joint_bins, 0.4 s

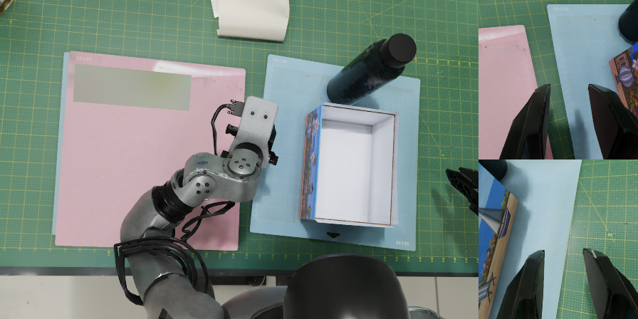R joints 9 -71 -34 5 59 53 45, 242 -350 101, 65 28 -70, 12 -95 -27, 29. L joints -51 31 -23 -20 -109 54 76, 313 23 102, 64 -33 -69, -28 -94 19, 29. Camera 146 179 858, 13 -15 -98, 2 -99 16

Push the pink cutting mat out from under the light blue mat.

128 128 128 128 128 128 127 94 128 128 128 128 128 128 128 93
